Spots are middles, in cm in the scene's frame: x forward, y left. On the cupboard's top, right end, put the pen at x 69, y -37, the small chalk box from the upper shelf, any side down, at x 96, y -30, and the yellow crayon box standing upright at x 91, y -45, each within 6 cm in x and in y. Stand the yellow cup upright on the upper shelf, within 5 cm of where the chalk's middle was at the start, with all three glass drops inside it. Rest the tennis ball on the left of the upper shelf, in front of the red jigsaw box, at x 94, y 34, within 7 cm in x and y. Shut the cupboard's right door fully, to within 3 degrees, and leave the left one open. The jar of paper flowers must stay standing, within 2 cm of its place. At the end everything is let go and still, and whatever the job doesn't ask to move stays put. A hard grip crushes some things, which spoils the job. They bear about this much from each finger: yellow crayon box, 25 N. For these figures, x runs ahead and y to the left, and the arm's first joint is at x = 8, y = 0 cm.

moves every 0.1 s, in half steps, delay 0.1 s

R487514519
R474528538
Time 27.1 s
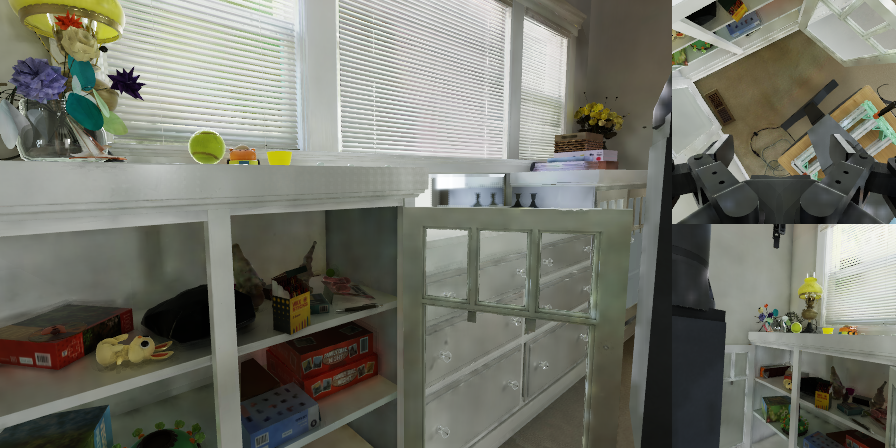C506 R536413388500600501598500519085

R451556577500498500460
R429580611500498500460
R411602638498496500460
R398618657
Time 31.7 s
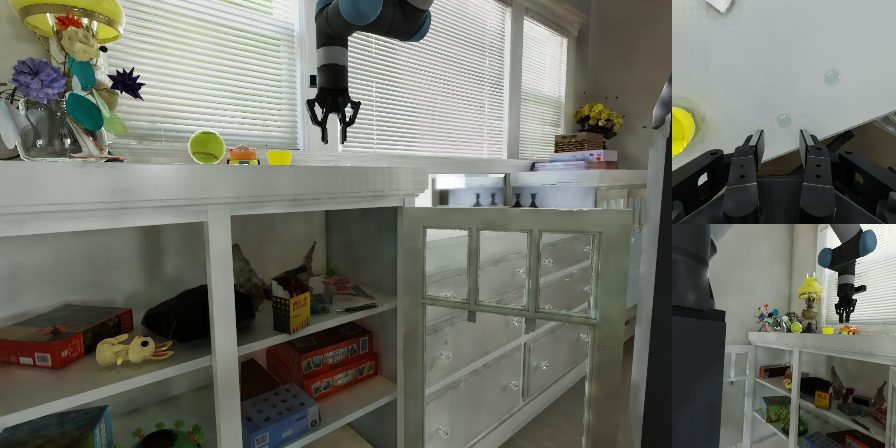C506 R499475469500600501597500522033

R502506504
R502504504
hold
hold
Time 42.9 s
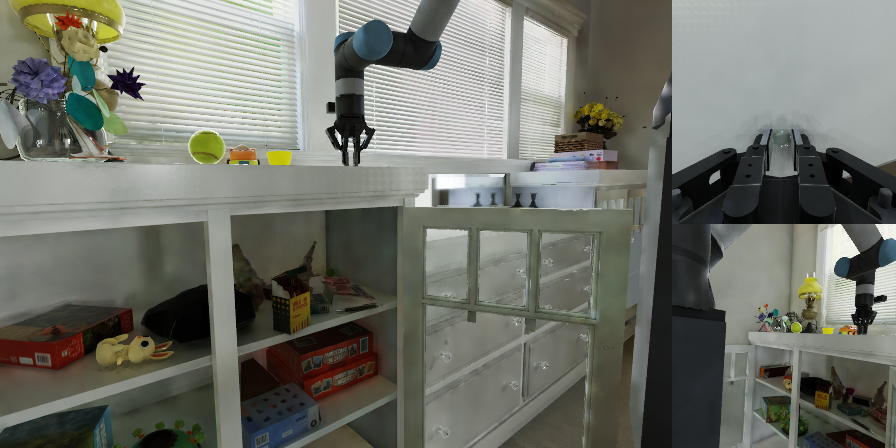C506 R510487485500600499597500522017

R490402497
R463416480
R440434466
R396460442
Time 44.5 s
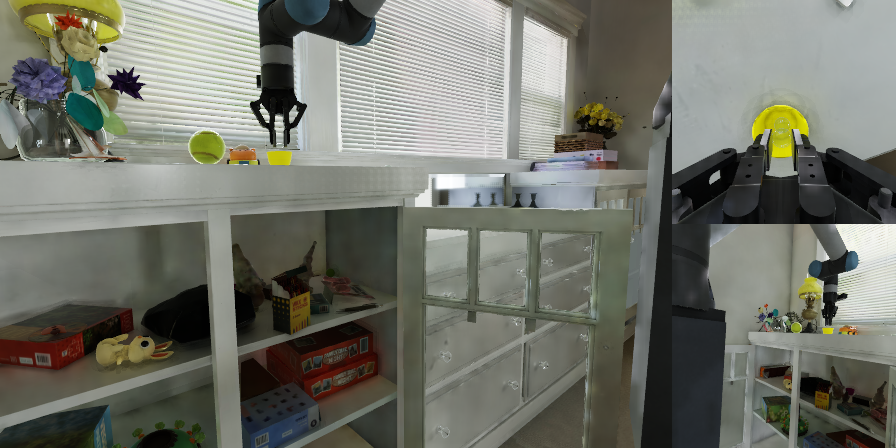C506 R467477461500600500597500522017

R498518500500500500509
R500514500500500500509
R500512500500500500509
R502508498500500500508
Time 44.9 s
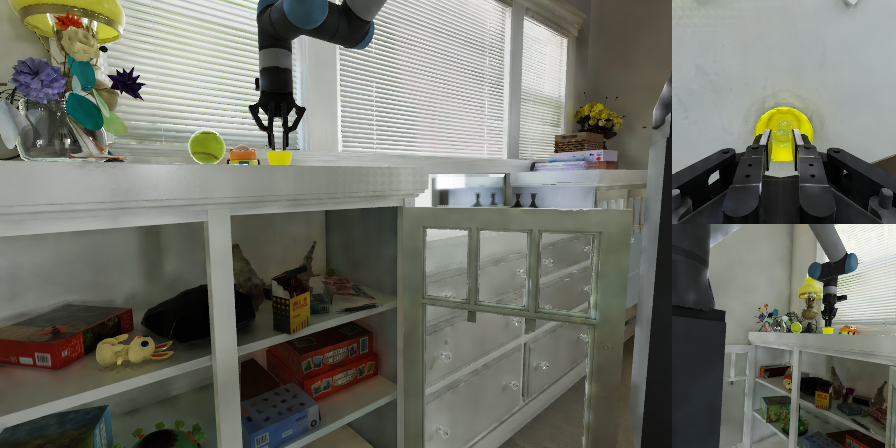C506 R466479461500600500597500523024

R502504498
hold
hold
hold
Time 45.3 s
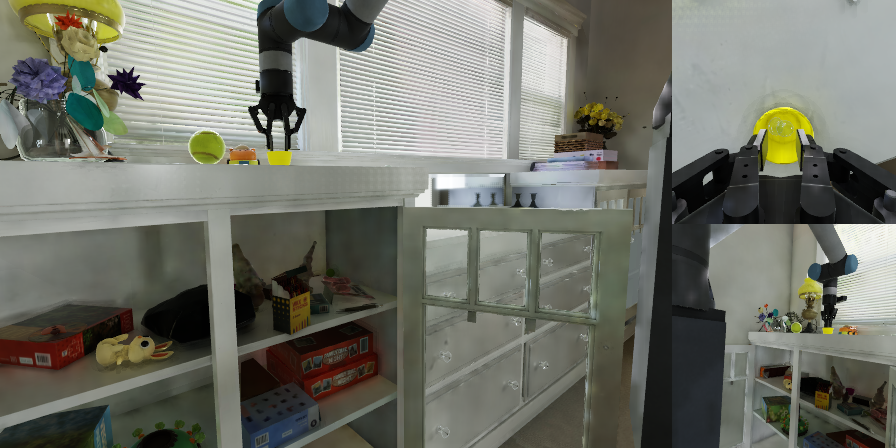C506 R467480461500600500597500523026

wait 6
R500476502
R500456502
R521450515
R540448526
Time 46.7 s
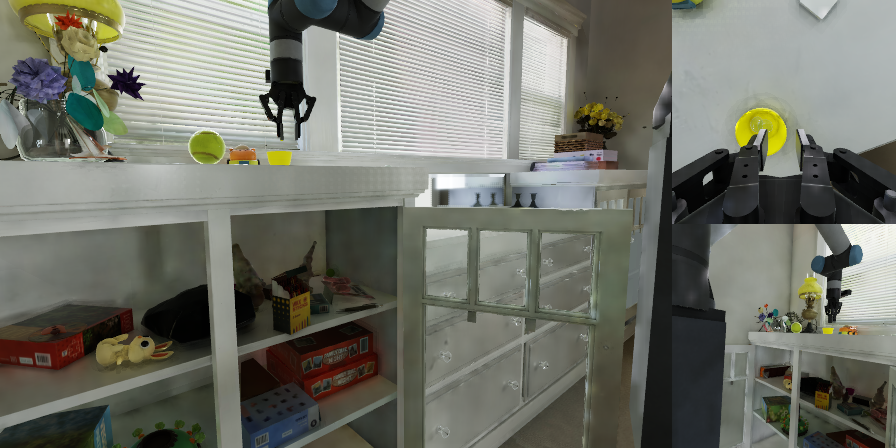C506 R474473466500600500597500523028

R696492612
R704498617
R708506619
R710514619
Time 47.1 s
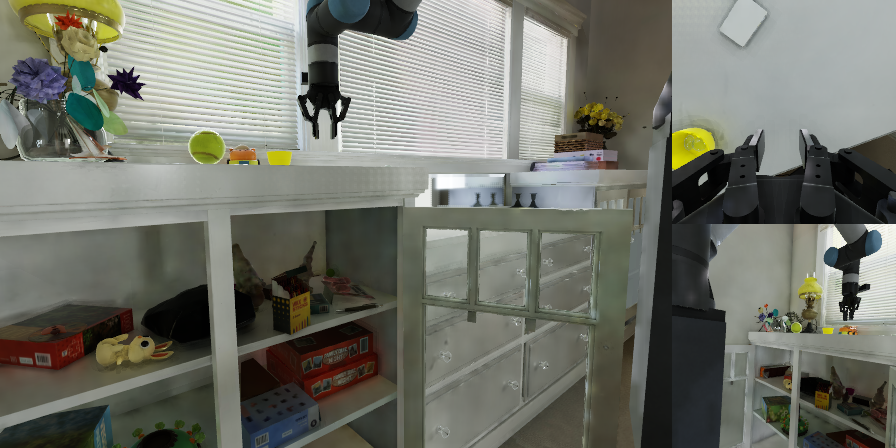C506 R496471478500600500597500523032

R700518614
R689522606
R664522592
R643524579
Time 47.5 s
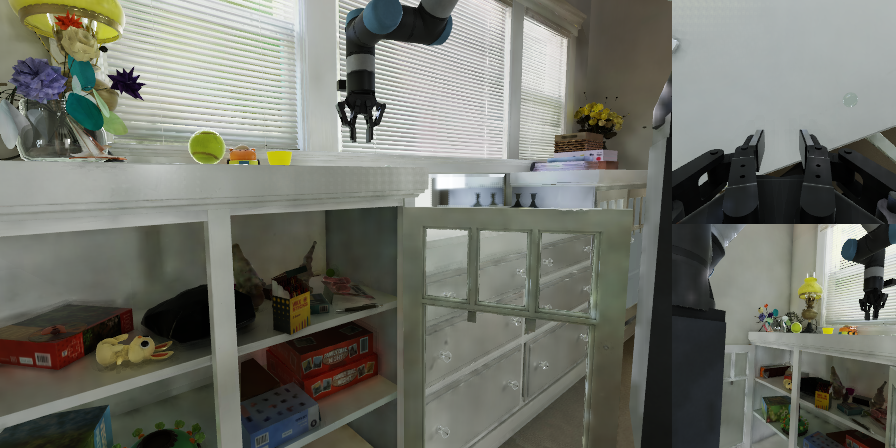C506 R520472492500600500597500523032

R612522561
R587520549
R558514534
R535510522
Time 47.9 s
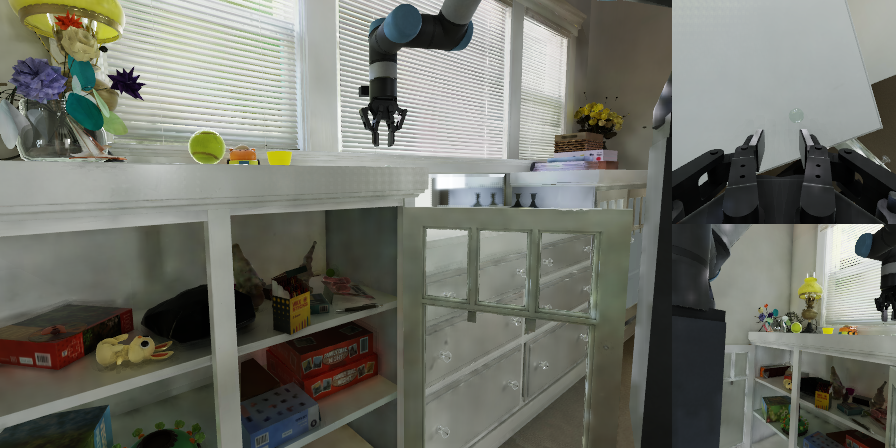C506 R534474499500600500597500523032

R521508515
R513508509
R508506507
R506506506
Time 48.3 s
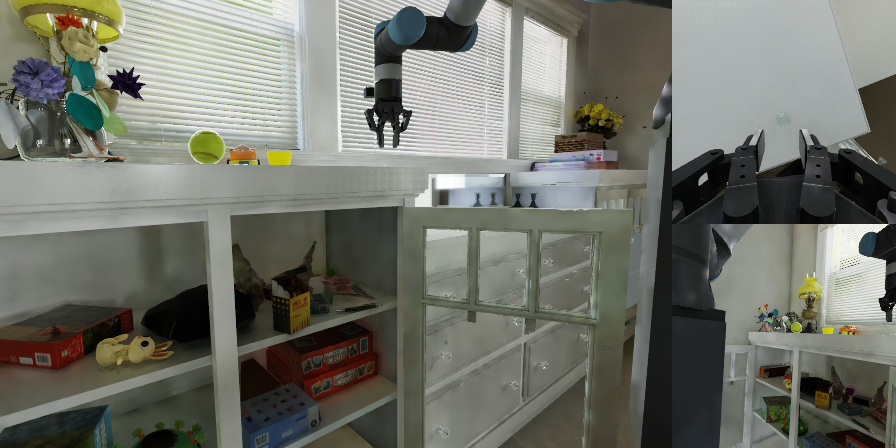C506 R537475501500600500597500523032

R504506506
R502504504
hold
hold
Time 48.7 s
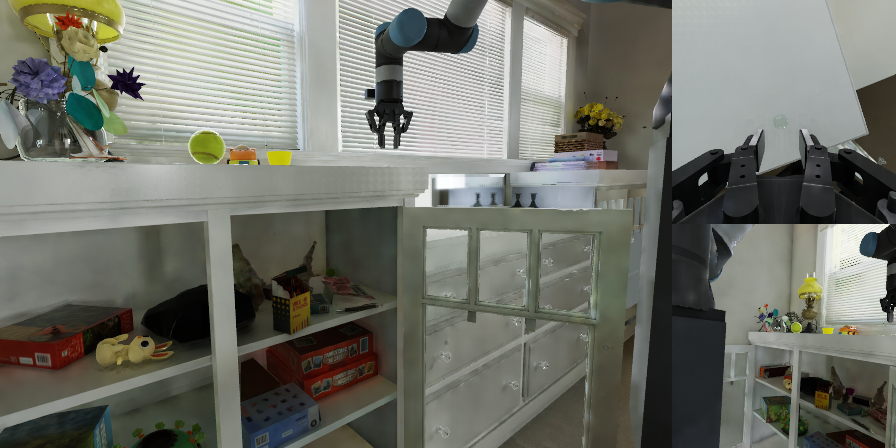C506 R538475502500600500597500523032

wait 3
R498518498
R496538498
R496558498
R494572496
R496568496
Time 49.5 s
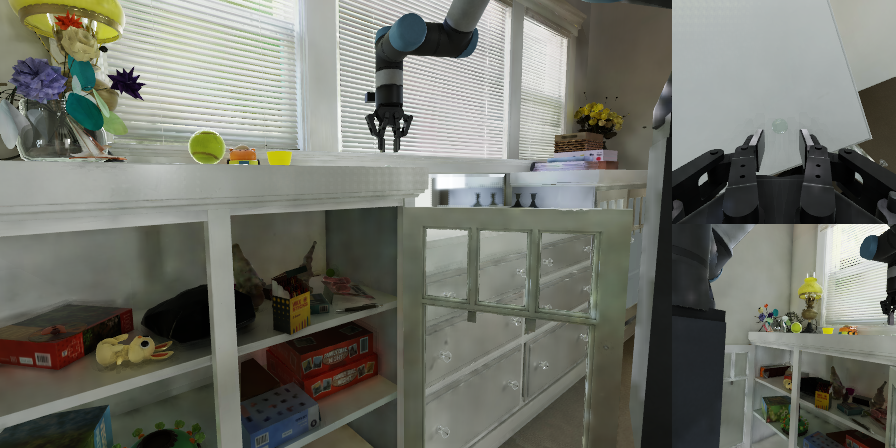C506 R538479502500600500597500523032

R496560494
R496542494
R496528494
R496518494
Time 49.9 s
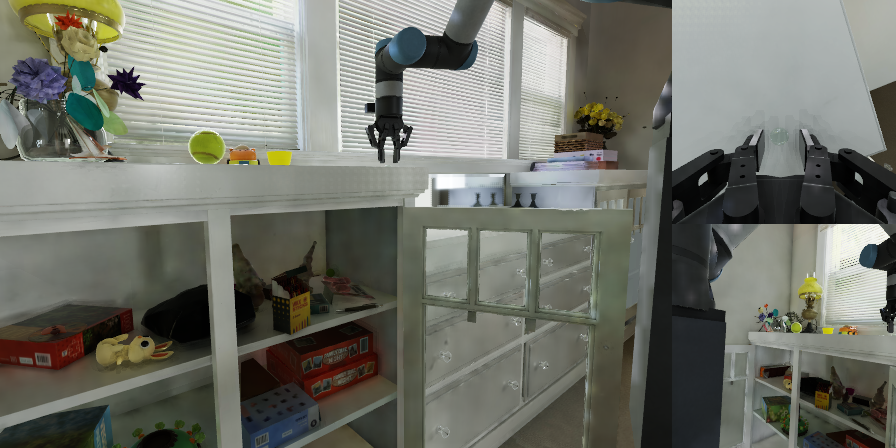C506 R537486502500600500597500523032

R496512494
R496508494498500500467
R496506494500500500467
R498504496500500500467
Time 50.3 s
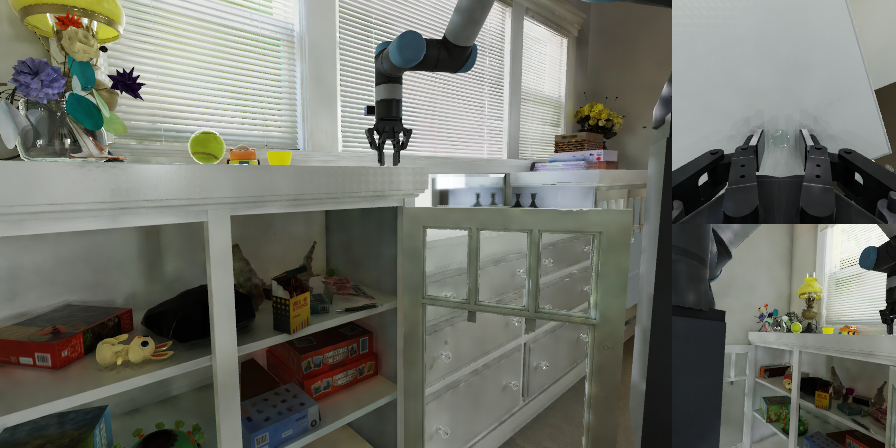C506 R537487502500600500597500523032

hold
R500500498500500500477
R500500498500500500482
R500500498498500500482
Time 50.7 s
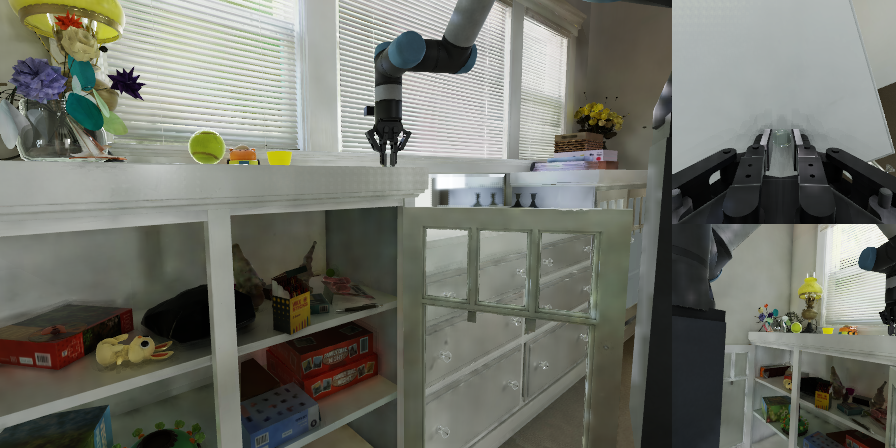C506 R537488502500600500597500523017

R500474498498500500482
R500448498
R496420496
R490398497
R463408482
R438424468
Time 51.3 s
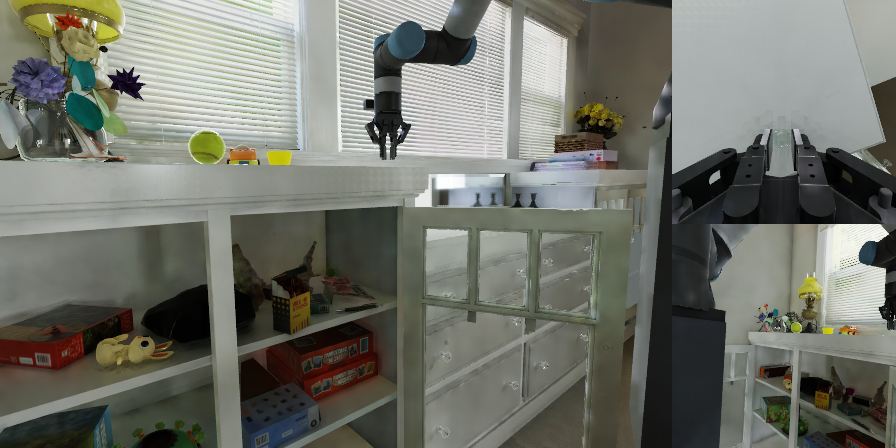C506 R536481501500600499597500523017

R392448443
R357464423
R325476403
R305484390
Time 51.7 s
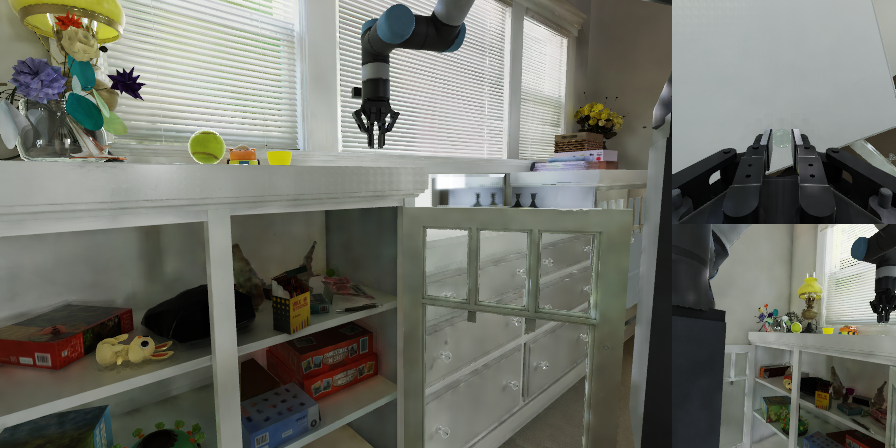C506 R525475495500600499597500523017

R292488381
R286490377
R290492379
R294494381
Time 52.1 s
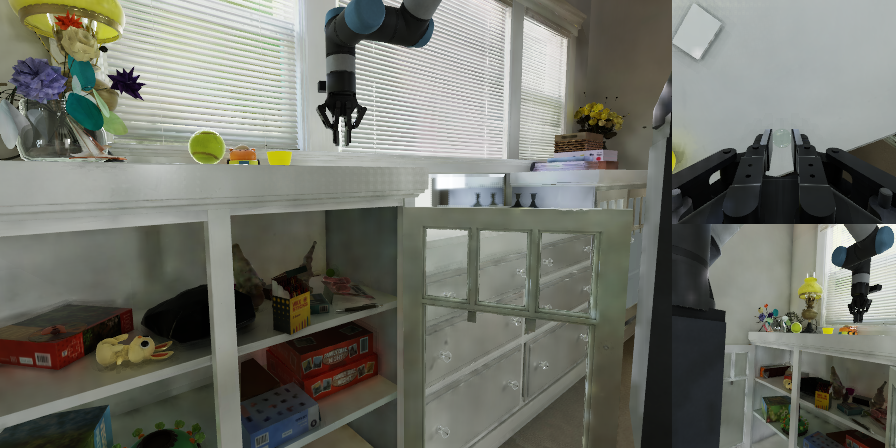C506 R501475481500600499597500523017

R315494394
R334496404
R365506424
R390518439
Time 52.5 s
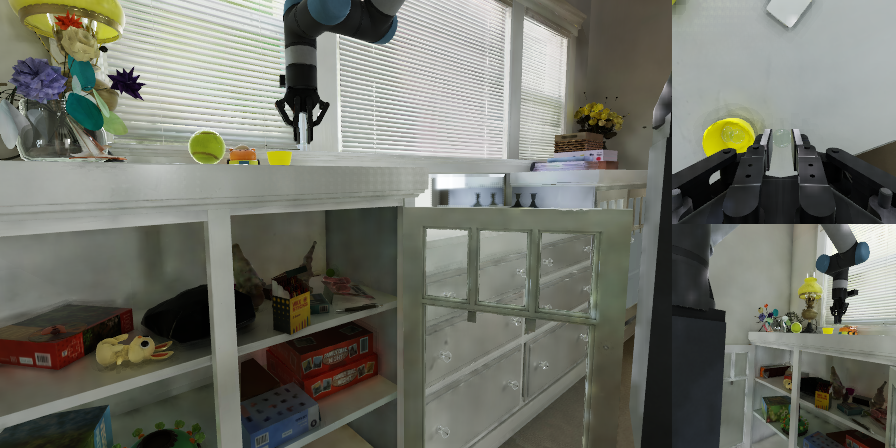C506 R478475468500600499597500523017

R425530461
R454536477
R473528490
R486518497
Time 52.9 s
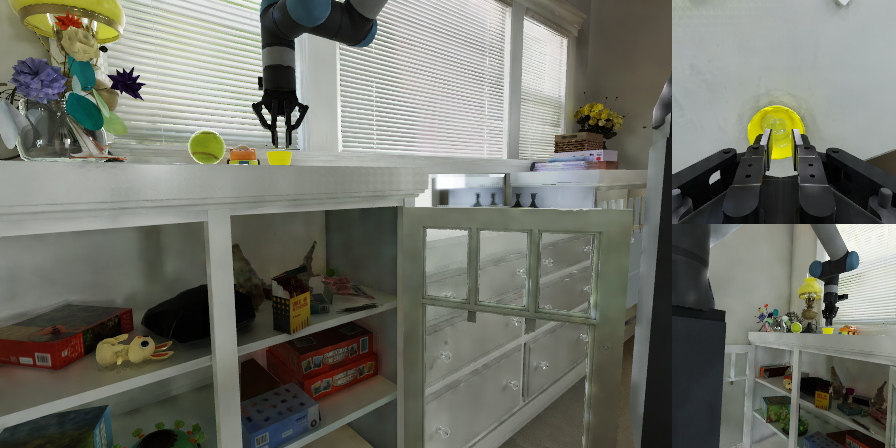C506 R468478461500600499597500523017

R492510501502500500514
R496502502502500500509
R498500504502500500509
R500498504500500500509
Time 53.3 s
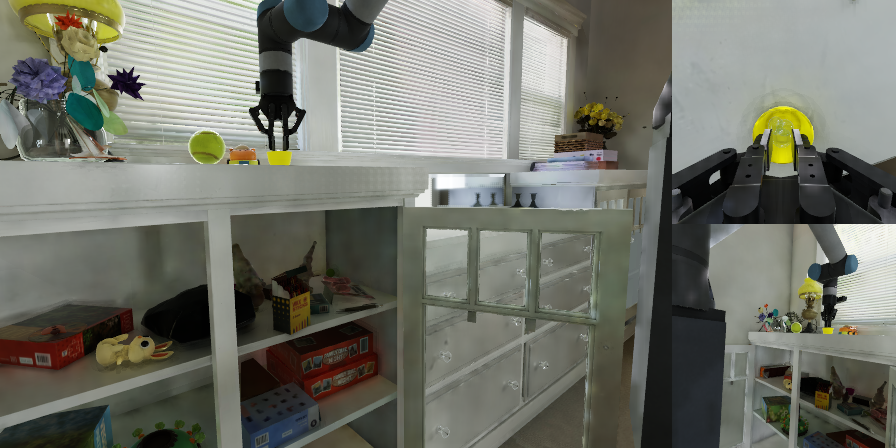C506 R467480461500600499597500523018

R500498504500500500508
hold
hold
hold
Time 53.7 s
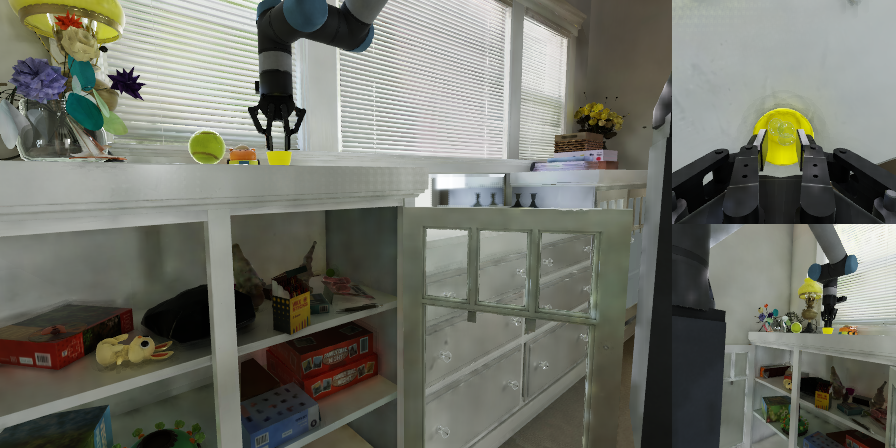C506 R466480461500600500597500523026

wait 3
R502478500
R502456500
R493436486506502502500
R484420473512504501500
R466426442524508504540
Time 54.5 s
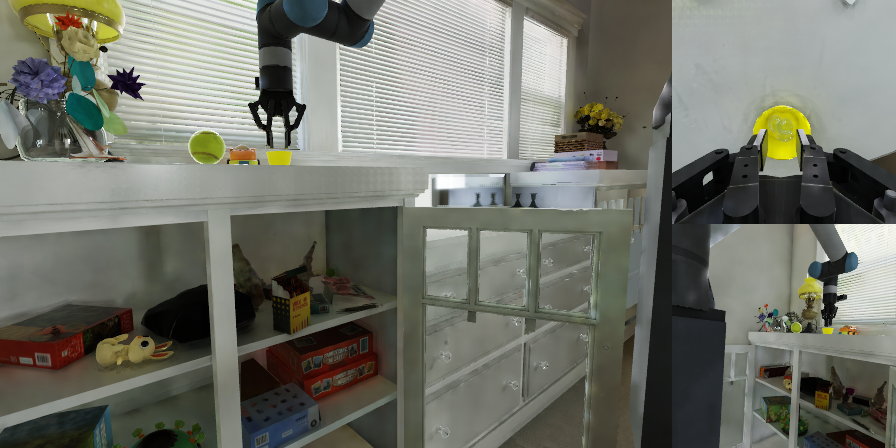C506 R467477461500600500597500522026

R452438413534510504540
R432452376549514507540
R416460347561516508540
R407470328569518510540
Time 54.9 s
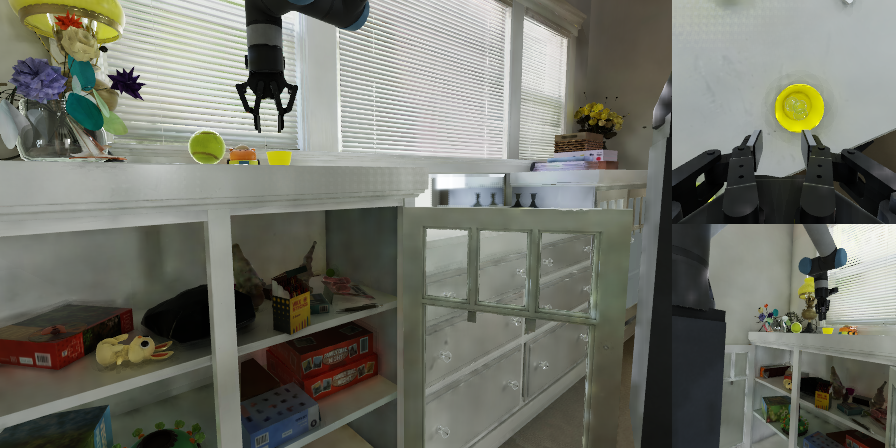C506 R461470452499599513598498518043

R402474314573520511534
R406484320571518512519
R411490327567518512518
R424498351557516510513
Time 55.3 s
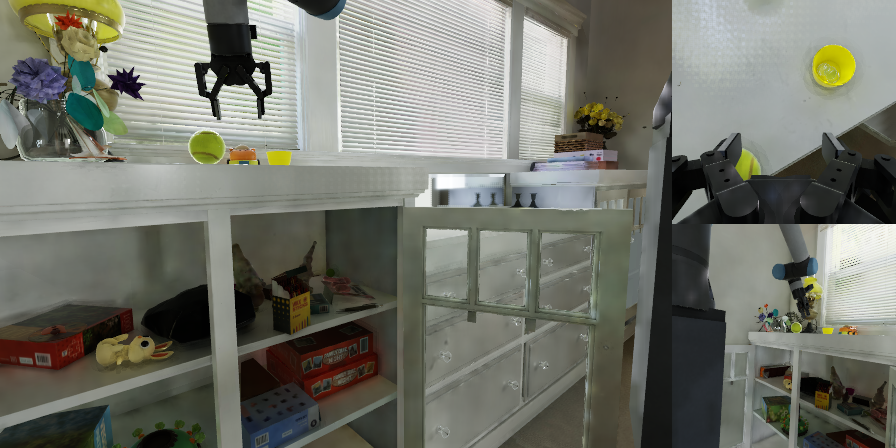C506 R450467432499592540599497510076

R436506370549514509500
R451510399538510506500
R463512422528508504500
R477510447518504503500
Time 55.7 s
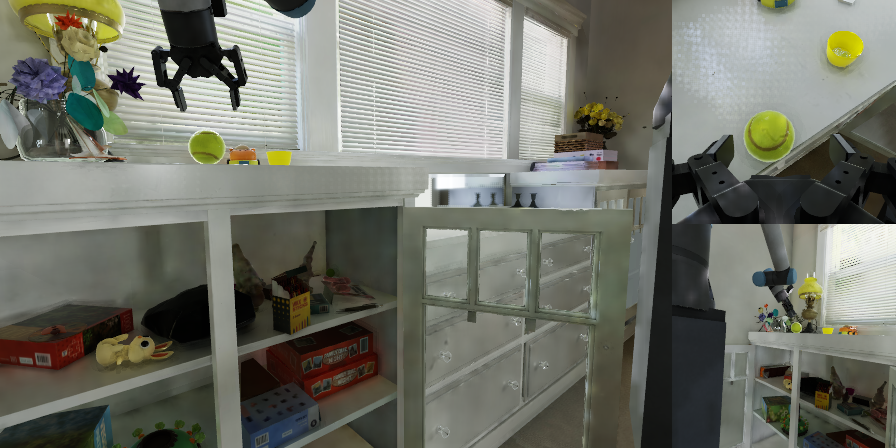C506 R442467417499581559600499504085

R486506467512502501500
R491502481506500502500
R493500488
R495500492
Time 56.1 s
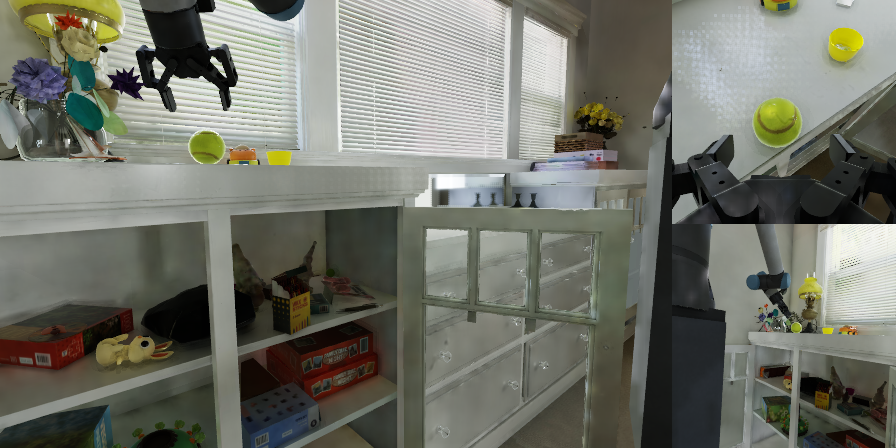C506 R440468412499577564600499502085

R496500494
R498500494
hold
hold
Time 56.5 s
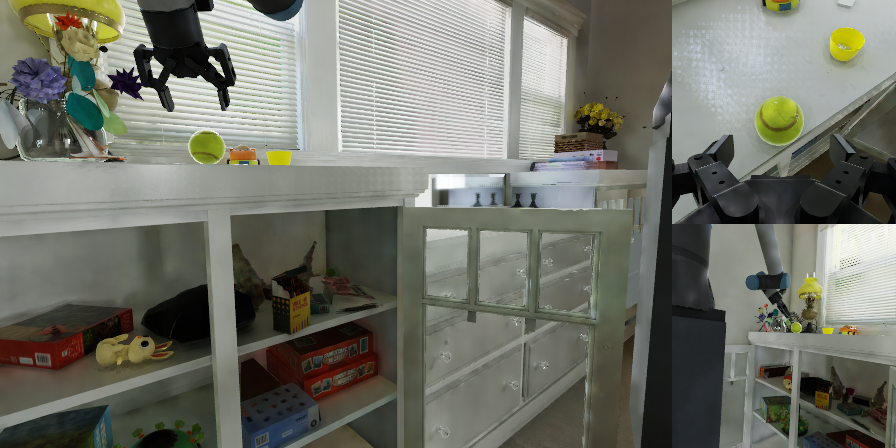C506 R439468411499577564600500502085

hold
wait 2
R499516514
R498532526
R495556546
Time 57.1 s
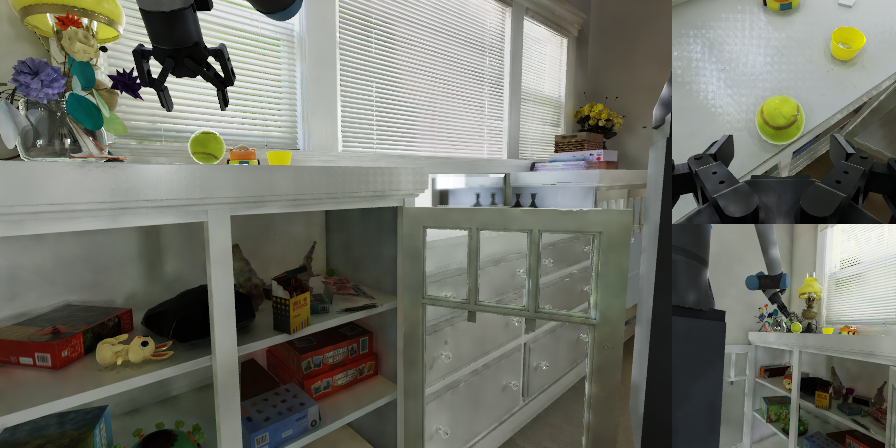C506 R439469411498577564600500503085

R492574565
R492578571
R495578572
R496564562
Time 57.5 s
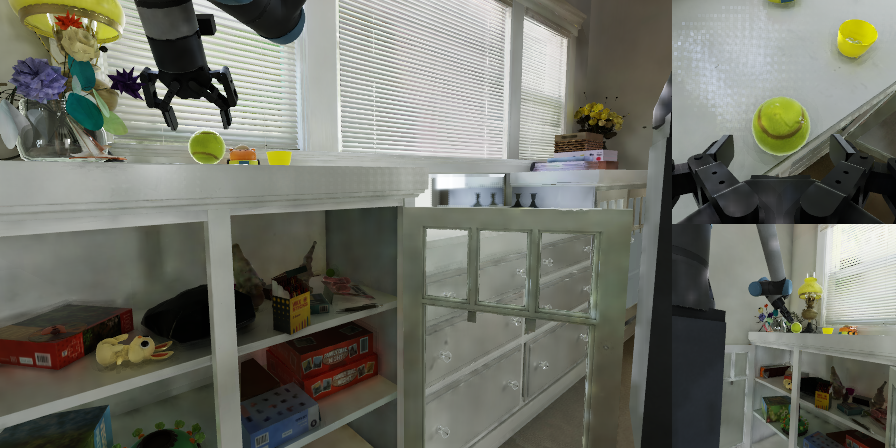C506 R439477417499577564600500503085

R497552550
R498534536
R500520524
R499510516500502500460
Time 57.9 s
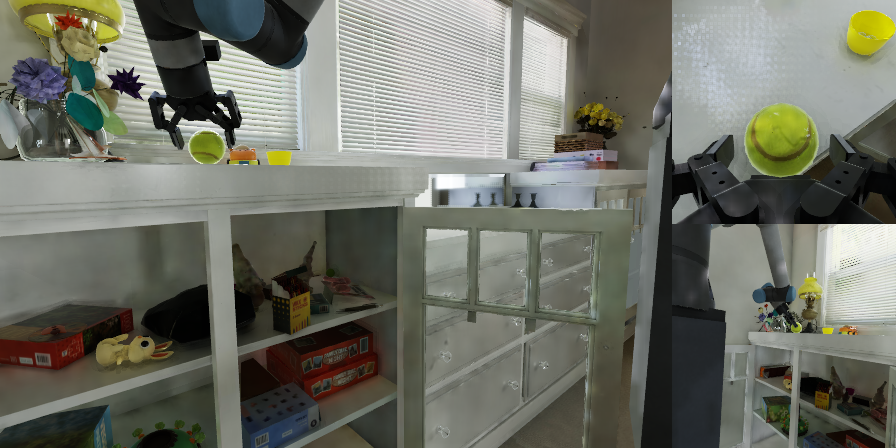C506 R438484423499577564600500503085

R499504512500502500460
R499500508500502500460
R501500508
R500500506500500500460
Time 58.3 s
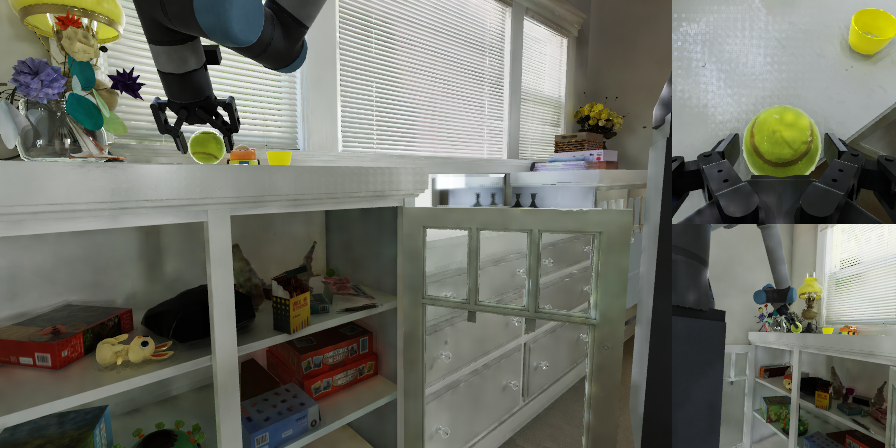C506 R438485424499577564600500502067

R500500506500500500460
R502500504500500500460
R502502502500500500460
R502502500500500500460
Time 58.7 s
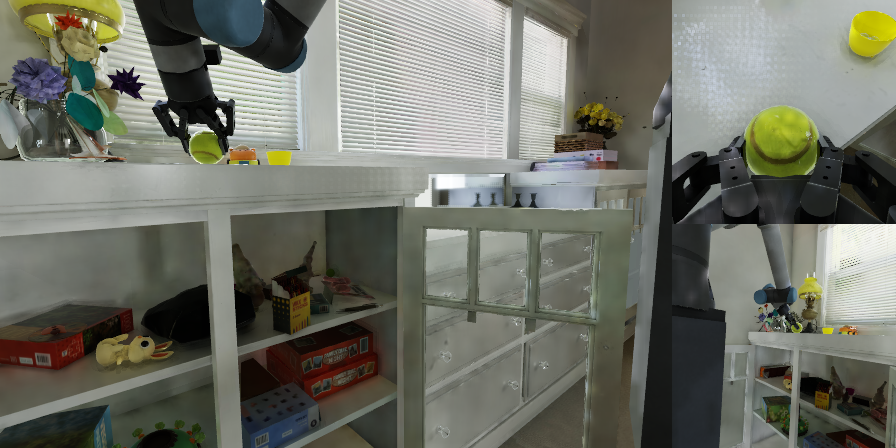C506 R438484424499577564600500502051

R502502500500500500460
hold
R501480486
R502458472
R508416439500496500490
R512376409500492500490
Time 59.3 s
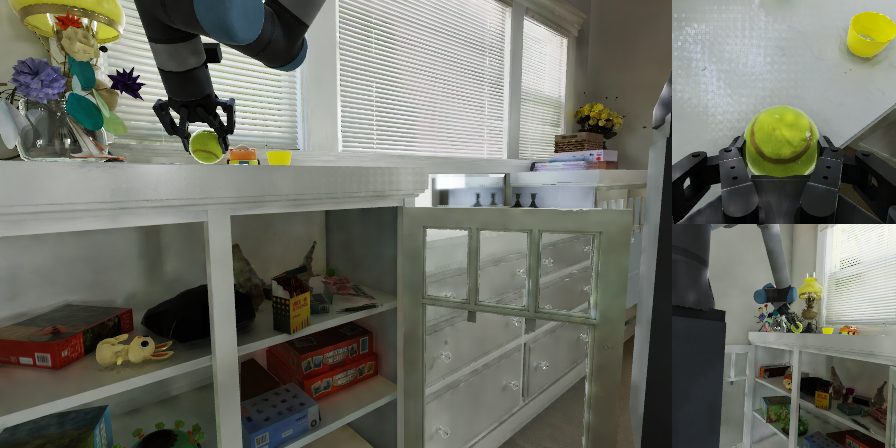C506 R438483423499577564600500502051

R520344380500484500490
R527324362500478500490
R534312350500472500490
R538308341500470500490
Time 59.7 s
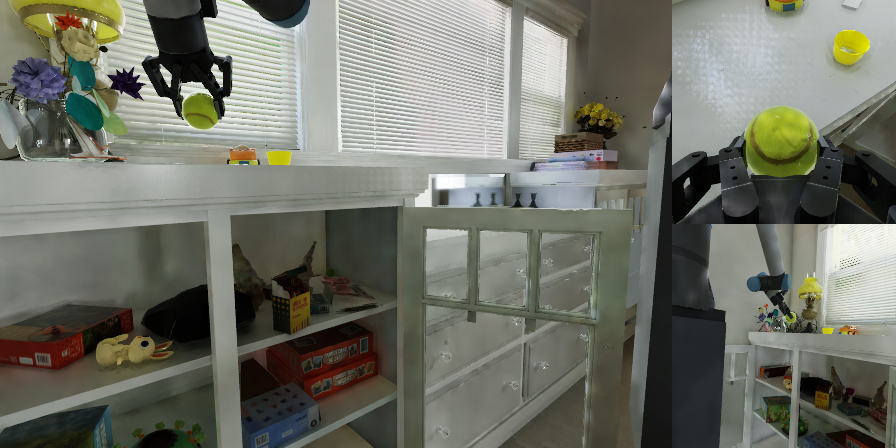C506 R440467412496577564600499507051

R540308339500468502490
R542308339500468502490
R540322343500468502490
R538334347500468500490
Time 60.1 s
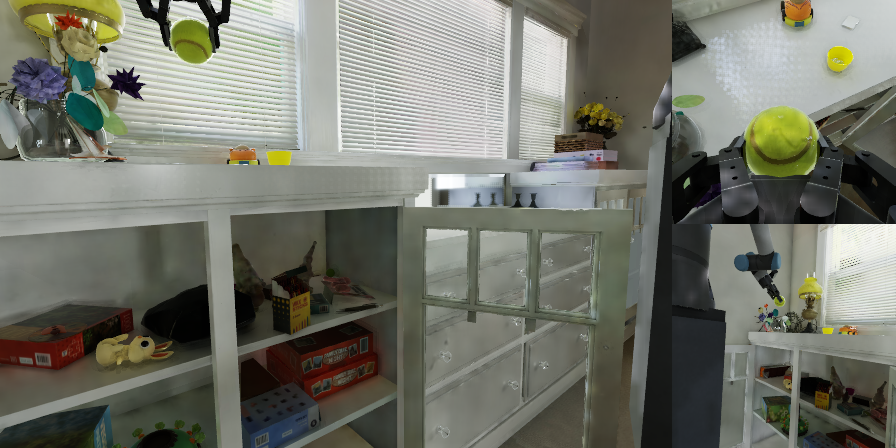C506 R445444393488577563598500519051

R528388346500466500490
R518438343500462500490
R501518366500464500490
R489582388500466500490
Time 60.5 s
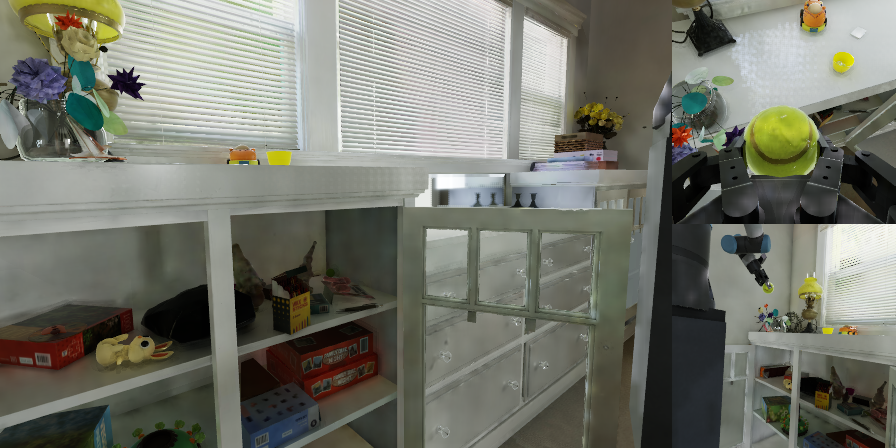C506 R448430376480577561595500532051

R476640413500470502490
R467682430500472502490
R462710440500474500490
R458724445500474500490
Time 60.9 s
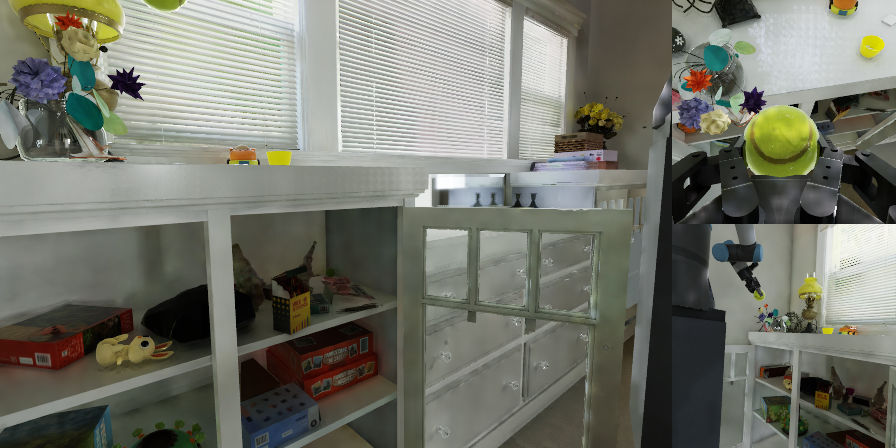C506 R445444365472577557590500544051

R457732447500474500490
R457736447500474500490
R457738447500474500490
R457740447500474500490
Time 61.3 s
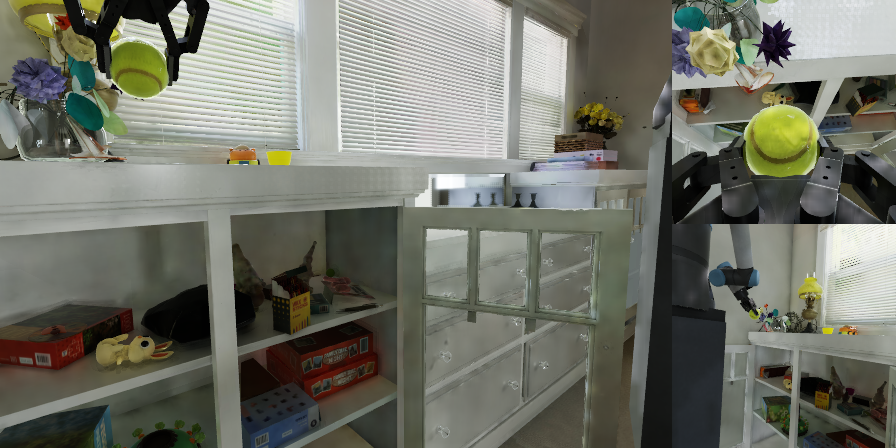C506 R440472359466577554585500553051

R457740449500474500490
R455740449500474500490
R449738457500474502490
R442738466500476502490
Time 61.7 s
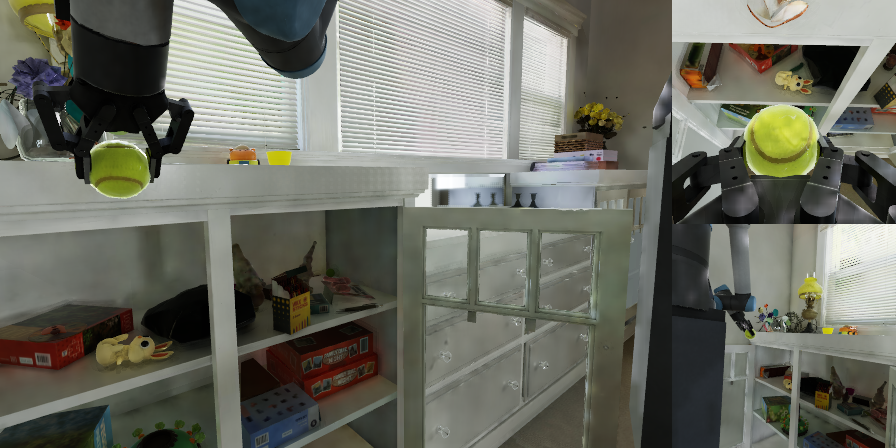C506 R435501354461577551579499562051

R426728495500478502490
R409718520500482502490
R392694559500486500490
R376674594500490500490
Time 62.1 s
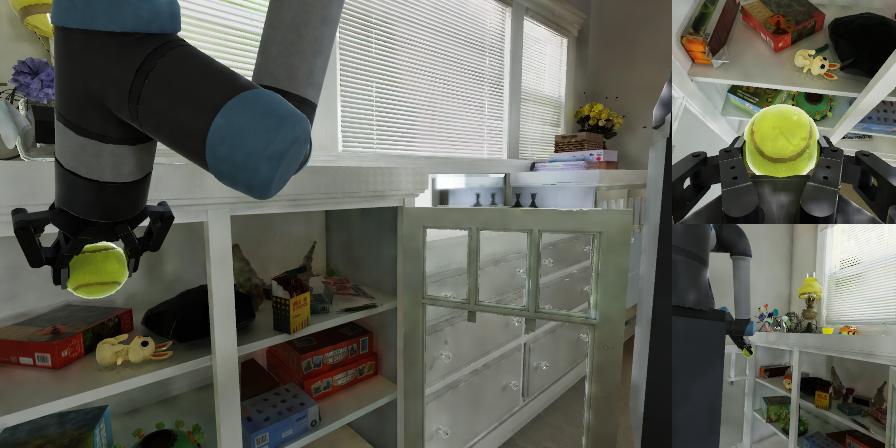C506 R426529353456577547573500568051

R365652621500494500490
R359638639
R355628650
R354624656
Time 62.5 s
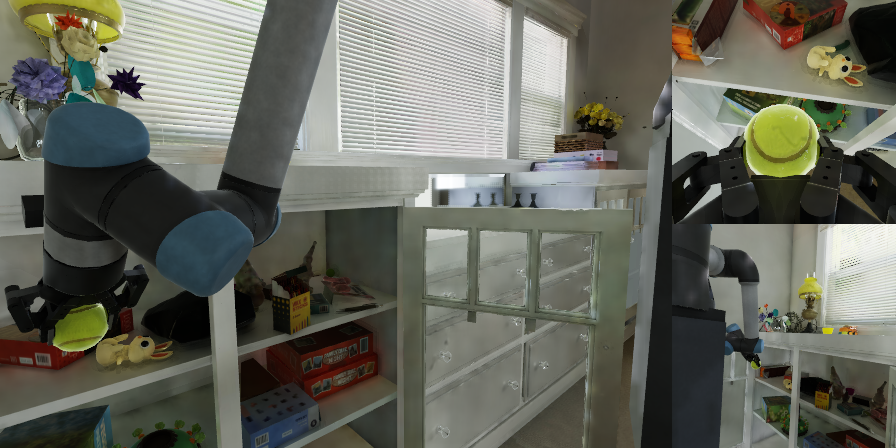C506 R411549366455577545571500571051

R354620656
R356616655
R367606643
R378596632
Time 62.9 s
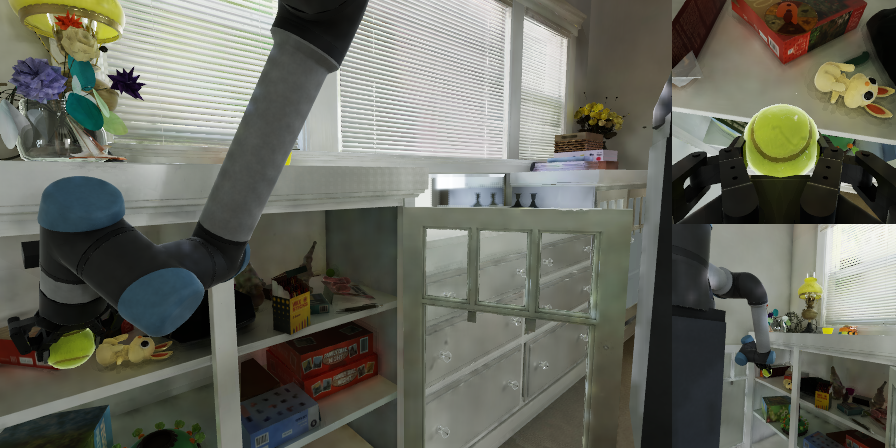C506 R393564385455577545571500571051

R404586604
R427578581
R453566551
R472558530
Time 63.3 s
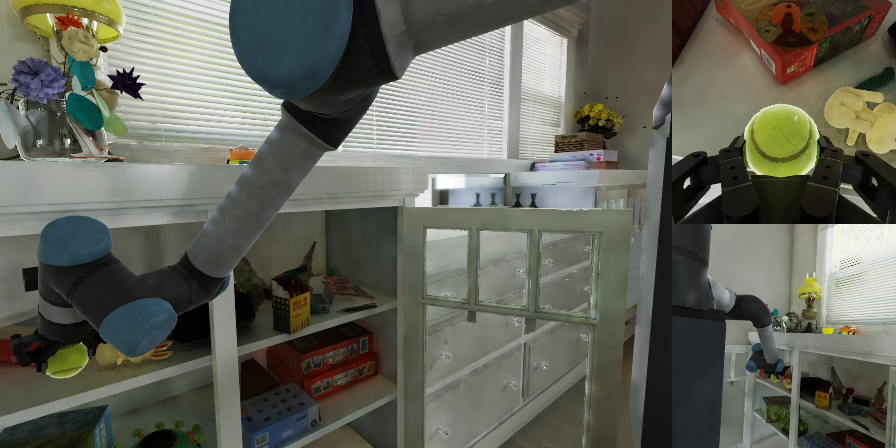C506 R380575398455577545571500571051

R485540513
R492524505
R496512500500500500528
R498506500500500500528
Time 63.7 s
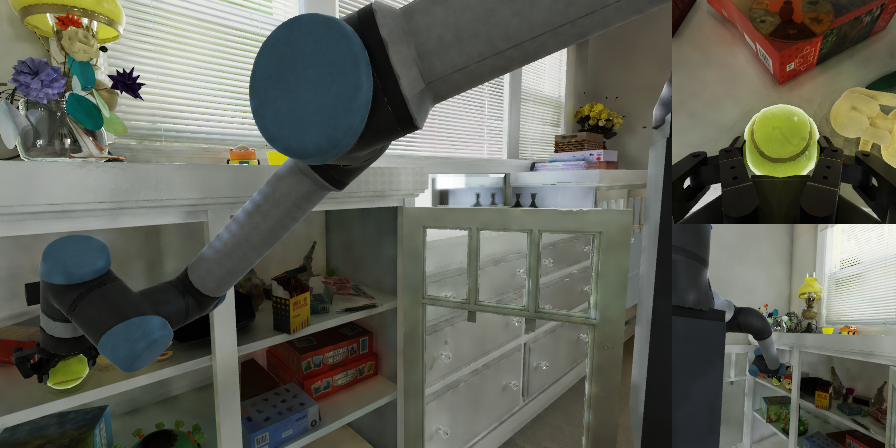C506 R378581401455577545571500571051

R498502500500500500528
R500502498500500500528
R500502498500500500527
R500500498500500500512
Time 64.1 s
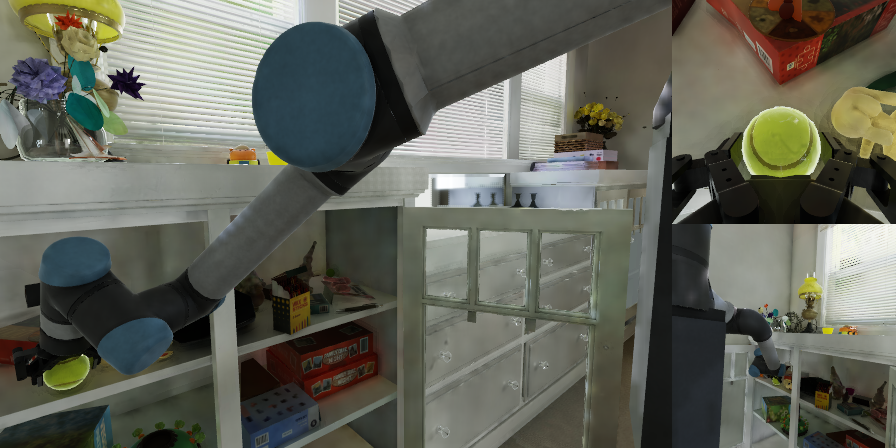C506 R378581401455577545571500571073

hold
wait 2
R509480487
R521462477
R552430461
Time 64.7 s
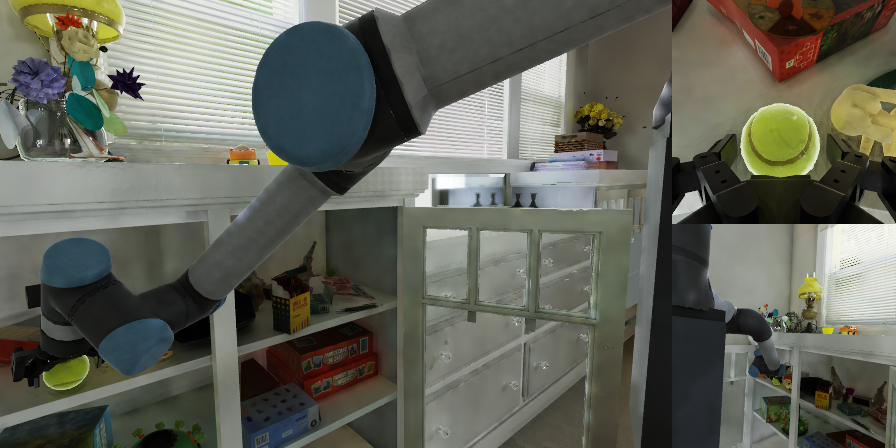C506 R379581401455577545571500571079

R577402447
R623400450500498502505
R662406458500498502505
R693420474502498504505
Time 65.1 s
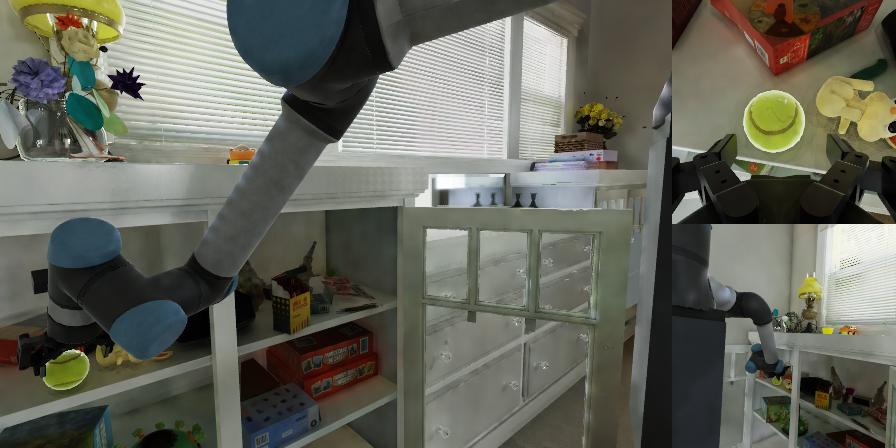C506 R387573396455577545571500571079

R714430488502498504505
R721442516507496510500
R723450536511494513500
R717460564515490519500
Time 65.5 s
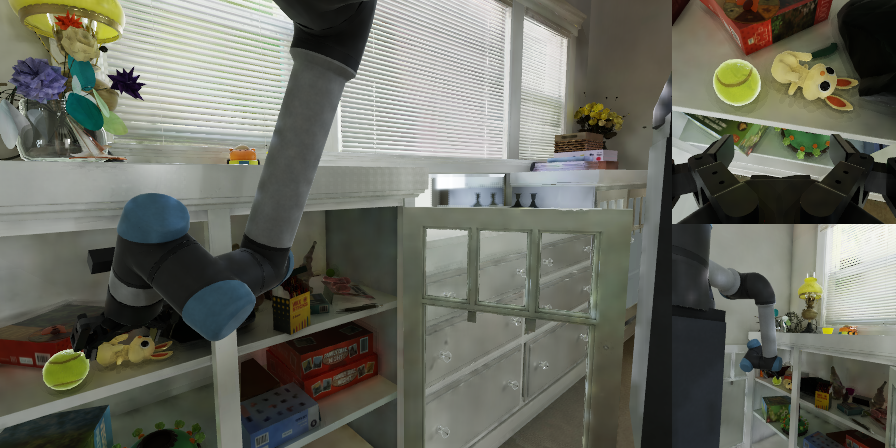C506 R412566394454576546570500571084

R712468587519488523500
R705474605524486527500
R702478615526484528500
R698486624526484528500
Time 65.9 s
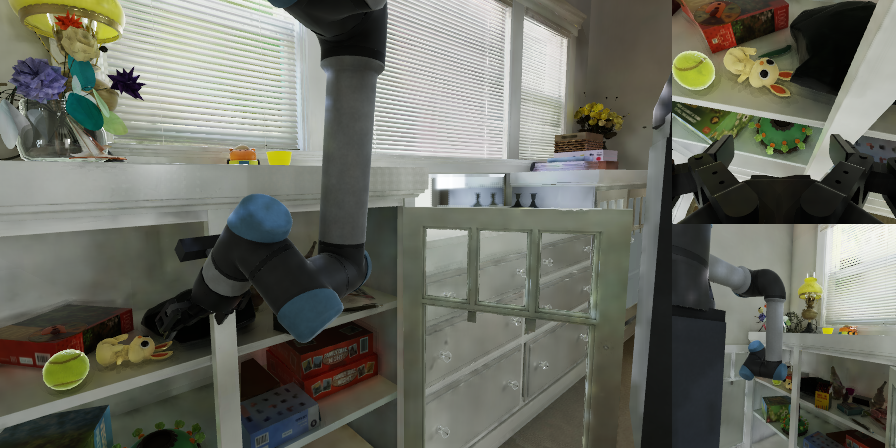C506 R437563404445568548567501574084

R695488630526484528500
R683492643522486525500
R672494653519488521500
R648496659515492515500
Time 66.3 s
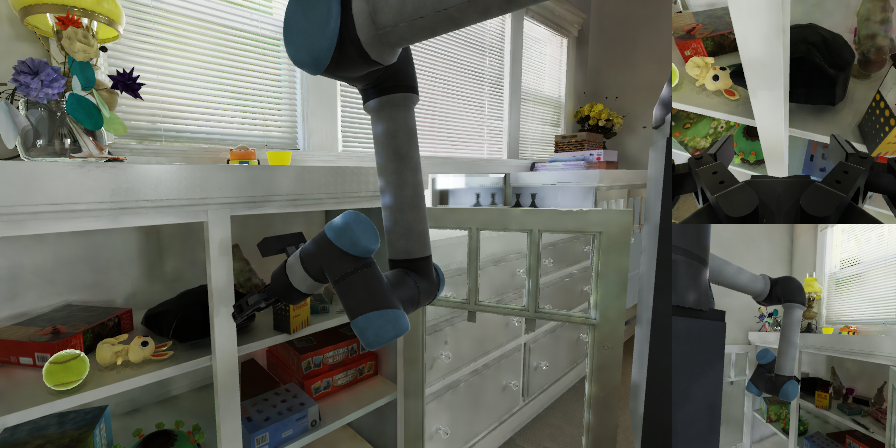C506 R460562420435557551562501579084

R628498660511494509500
R603500646506496506500
R584500631
R563500602
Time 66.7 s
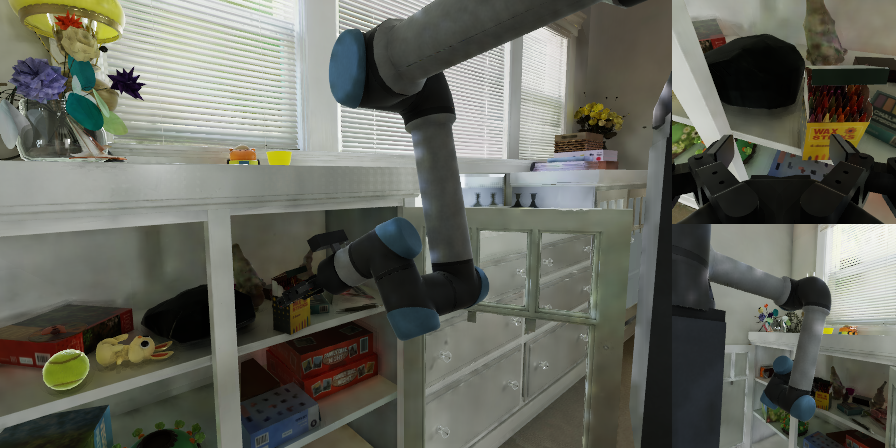C506 R476562439431551551559500580084

R547500579
R529500552
R518498533
R509498519
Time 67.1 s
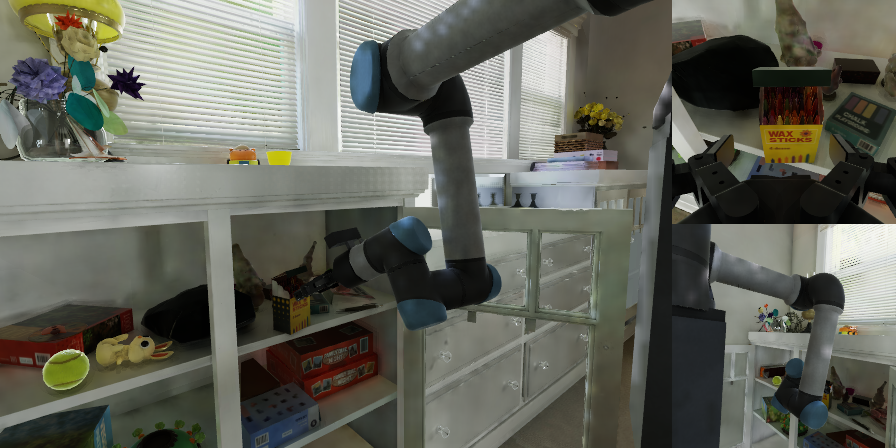C506 R482562449430550551559500581084

R505496512
R503496508
R500496506
R500496504
